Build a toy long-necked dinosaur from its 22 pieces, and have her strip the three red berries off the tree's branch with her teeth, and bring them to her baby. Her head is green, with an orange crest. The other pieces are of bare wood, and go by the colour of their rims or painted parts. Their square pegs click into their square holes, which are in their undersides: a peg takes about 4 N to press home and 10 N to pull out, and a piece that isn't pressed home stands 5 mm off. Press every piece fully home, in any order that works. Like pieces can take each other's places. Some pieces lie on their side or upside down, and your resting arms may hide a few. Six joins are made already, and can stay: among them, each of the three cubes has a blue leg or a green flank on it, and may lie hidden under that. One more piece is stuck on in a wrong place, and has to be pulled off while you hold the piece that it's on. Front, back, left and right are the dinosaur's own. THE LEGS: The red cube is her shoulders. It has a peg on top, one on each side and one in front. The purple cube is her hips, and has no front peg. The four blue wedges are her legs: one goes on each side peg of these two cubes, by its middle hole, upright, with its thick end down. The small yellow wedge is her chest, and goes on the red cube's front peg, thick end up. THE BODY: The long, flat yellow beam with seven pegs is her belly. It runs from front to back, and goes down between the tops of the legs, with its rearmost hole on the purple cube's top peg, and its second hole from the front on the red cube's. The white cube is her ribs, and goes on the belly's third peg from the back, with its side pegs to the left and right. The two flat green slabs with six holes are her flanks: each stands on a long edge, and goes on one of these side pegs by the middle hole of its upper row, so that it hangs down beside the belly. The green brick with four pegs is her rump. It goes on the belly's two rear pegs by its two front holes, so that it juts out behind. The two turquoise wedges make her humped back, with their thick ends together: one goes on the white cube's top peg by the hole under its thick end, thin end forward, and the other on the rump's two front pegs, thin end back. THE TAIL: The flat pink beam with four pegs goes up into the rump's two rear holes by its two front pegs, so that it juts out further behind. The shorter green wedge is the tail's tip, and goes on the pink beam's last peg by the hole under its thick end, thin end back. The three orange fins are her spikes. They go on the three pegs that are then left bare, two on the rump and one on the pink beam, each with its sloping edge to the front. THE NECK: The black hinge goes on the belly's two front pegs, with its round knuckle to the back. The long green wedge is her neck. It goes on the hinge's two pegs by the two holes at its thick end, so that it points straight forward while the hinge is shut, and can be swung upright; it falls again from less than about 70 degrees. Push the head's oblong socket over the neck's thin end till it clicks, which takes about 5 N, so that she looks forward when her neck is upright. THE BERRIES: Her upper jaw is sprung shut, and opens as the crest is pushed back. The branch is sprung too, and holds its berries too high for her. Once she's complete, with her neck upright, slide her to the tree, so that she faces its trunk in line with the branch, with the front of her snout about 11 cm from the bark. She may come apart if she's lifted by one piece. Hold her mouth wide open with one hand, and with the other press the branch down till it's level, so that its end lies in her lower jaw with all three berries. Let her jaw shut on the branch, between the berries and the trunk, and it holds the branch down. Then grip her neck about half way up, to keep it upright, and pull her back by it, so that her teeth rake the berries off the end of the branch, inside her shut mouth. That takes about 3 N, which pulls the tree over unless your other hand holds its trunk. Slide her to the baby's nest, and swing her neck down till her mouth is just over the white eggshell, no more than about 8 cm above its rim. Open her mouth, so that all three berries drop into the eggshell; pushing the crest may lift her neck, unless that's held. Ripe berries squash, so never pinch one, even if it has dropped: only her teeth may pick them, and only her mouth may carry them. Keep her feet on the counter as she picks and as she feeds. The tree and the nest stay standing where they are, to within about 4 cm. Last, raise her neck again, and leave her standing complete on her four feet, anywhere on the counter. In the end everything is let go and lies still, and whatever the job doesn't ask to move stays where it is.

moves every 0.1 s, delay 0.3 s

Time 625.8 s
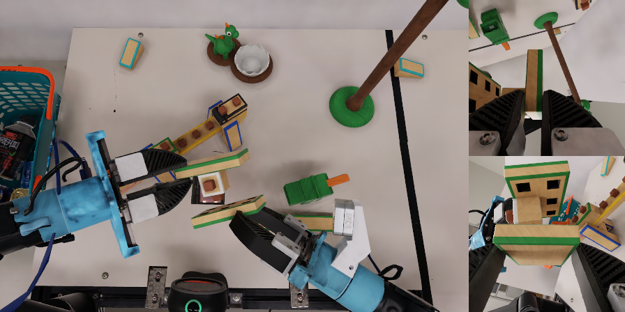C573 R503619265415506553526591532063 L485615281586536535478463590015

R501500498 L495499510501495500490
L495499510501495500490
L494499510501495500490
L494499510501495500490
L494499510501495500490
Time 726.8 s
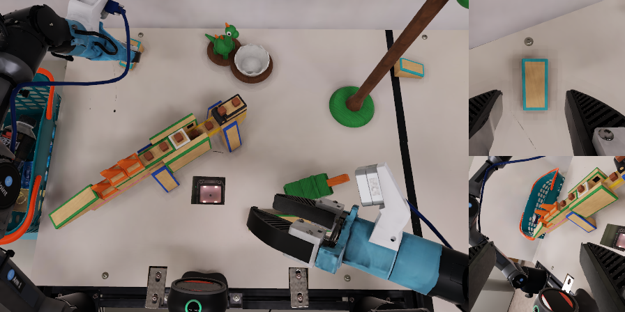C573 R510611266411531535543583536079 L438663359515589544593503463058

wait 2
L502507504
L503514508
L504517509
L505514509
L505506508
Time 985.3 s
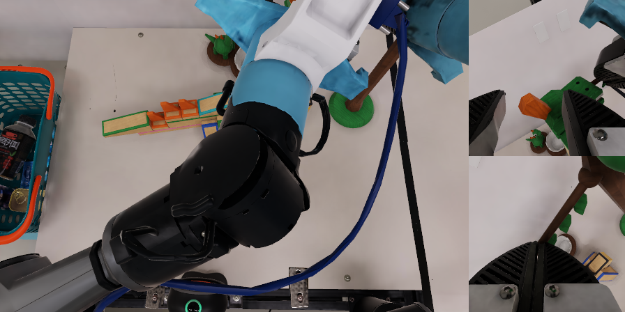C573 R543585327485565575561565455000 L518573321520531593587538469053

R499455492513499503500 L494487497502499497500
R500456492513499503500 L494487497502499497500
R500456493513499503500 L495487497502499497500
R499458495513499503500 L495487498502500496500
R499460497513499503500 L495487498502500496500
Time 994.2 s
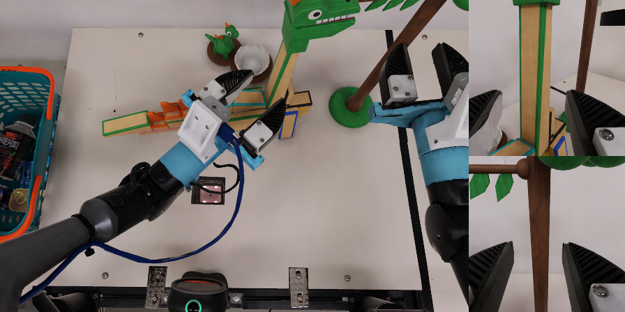C573 R565603322496508600600498504044 L515624317568505573573501432059

R502499502
R502498502
R501499512500502500500 L507499507
R501500519500503500500 L512499513
R500501522501504500500 L514499516
R500501520501503500500 L513502514500499501500
R500500514 L509505509
R500499512 L507506507
R500499511 L506505507
R500499511 L506504507
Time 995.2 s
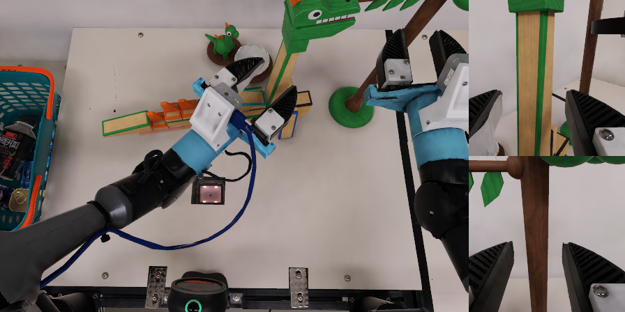C573 R565604329501509600600498500044 L521622323568503573573502432059

R500499510 L506504507
R501499510 L506504506
R501499510 L506505506
R500499508 L504505504
R500500505 L502505502
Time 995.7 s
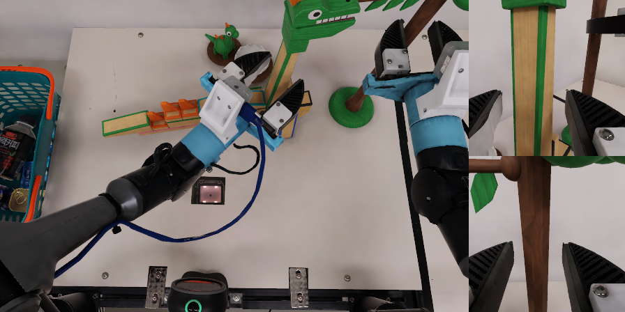C573 R565604332501509600600497500044 L523622325568502573573502432059

R500499503 L500505501
R500499502501501501460 L500504501498500501460
R500499502501501501460 L500504500498500501460
R501499502501501501470 L500504500498500501460
R501500502501500500479 L500504500499500501463
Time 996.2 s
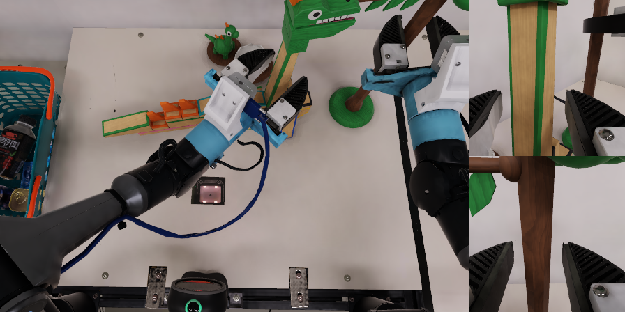C573 R565604334500508600600497500030 L524622326568503573573502432045

R501500502501500500479 L500504500499500501463
R500500502501500500479 L500504500499500502463
L500504500
L500504500
L500504500
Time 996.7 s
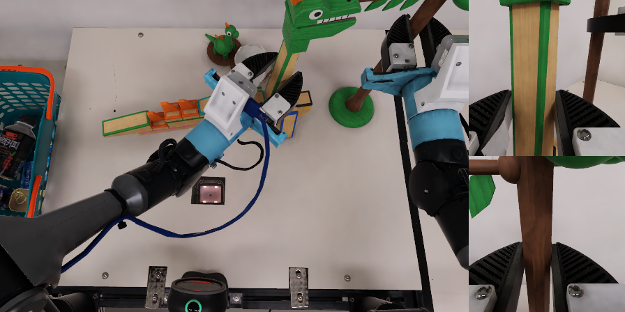C573 R565604334500508600600498500022 L524622326568503574574502432037

L500504500
L500504500
L500504500
L500504499
L500504499
L500503499
L500503499
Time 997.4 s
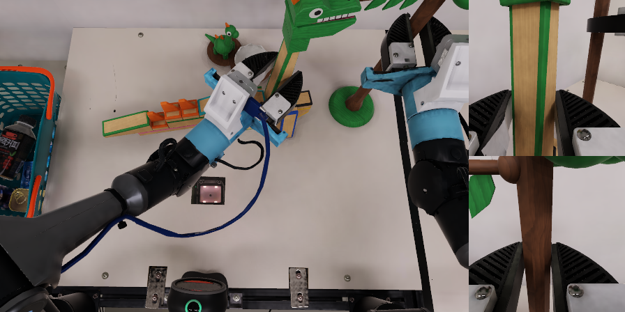C573 R565604334501507600600498499022 L524622326568503574574502432037

L500504499
L500504499
L500503499
L498504499
L496504498
L492504498
L488504498
L483504497
L480505496
L476505496
R503500500 L474505497
R503500500 L472505498
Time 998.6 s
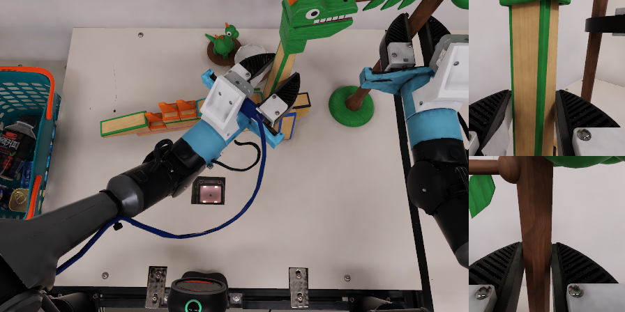C573 R564604334500507600600497500022 L522622325568504573573501432037

R503500500 L472505499
R503500500 L471506500
R503500500 L473506500
R503500500 L477505501
R503500500 L479505502
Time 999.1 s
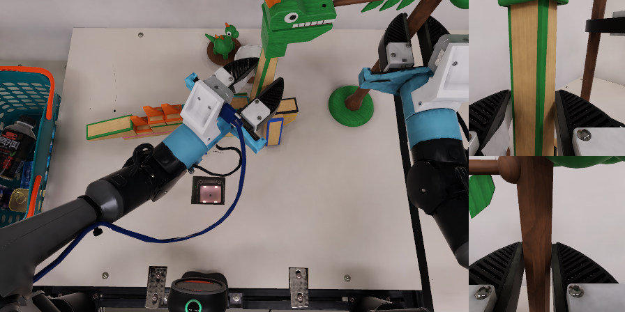C573 R564604334500507600600497501022 L515622323569503572572501430037

R503500500 L479506502
R503500500 L479506502
R503500500 L481505503
R503500500 L481505503
R503500500 L480506503500498502490
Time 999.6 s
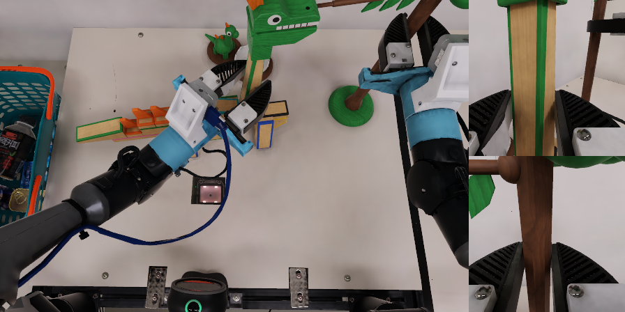C573 R564604334500507600600497501022 L511622322570503571572501430037

R503500500 L481506503500497502490
R502500500 L483506504499497501490
L485505505499497501490
L485505506499497501490
L486505506499497501490
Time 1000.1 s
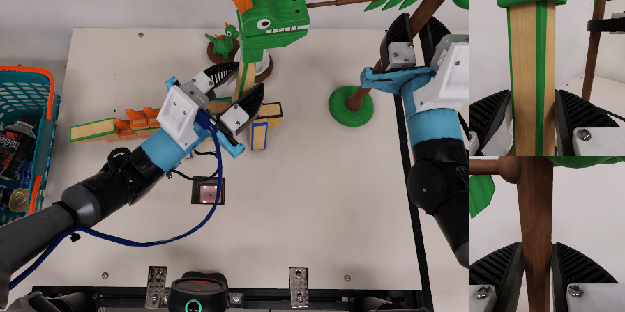C573 R565604334501507600600498499022 L509622321570503571571501430037

R498500500 L486505506499496501490
L486505506499496501490
L487505506499496501490
L487505506499496501490
L487505506499496501490
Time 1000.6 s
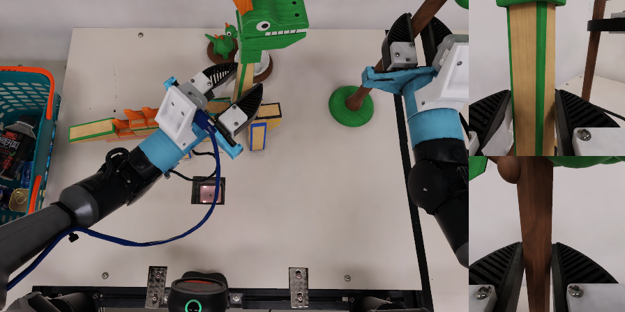C573 R565604334501507600600499499022 L508622321571503571571501429037

L487505506499496501490
L487505506499496501490
L487505506499496501490
L487505506499496501490
L488505506499497501490
L491505506
L494504504
L497504502
L498504502
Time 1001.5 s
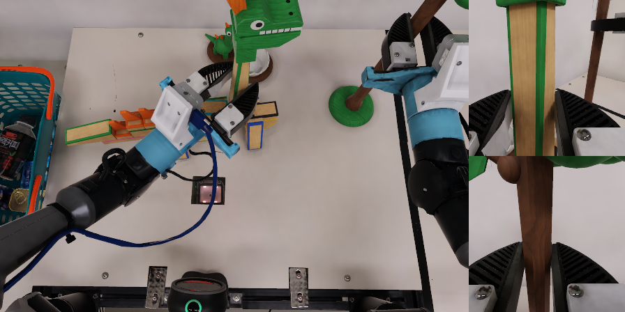C573 R565604334501507600600499499022 L506622322569503572572502431037

L498504502
L498504502
L498504502
L498504502
L498504502
L498504501
L498504501
L498504501
L498504501
L499503501
L499503501
L499503500
L499503500
L499503500
L499503500
L499503501
L499503500
L499503500
R500500500500500500529 L500503500500500500523
R500500500500500500529 L500503500500500500523
R500500500500500501523 L500503500500500500519
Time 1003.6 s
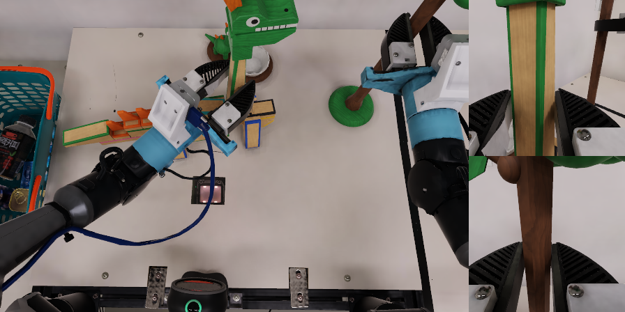C573 R565604334501507600600498499022 L505622322569503572572501431037

R500500500500501504500 L504498498
R501500500500501505500 L505497498
R501500500500501506500 L506497498
R501500500500501507500 L505497498
R501500500500501507500 L505497498
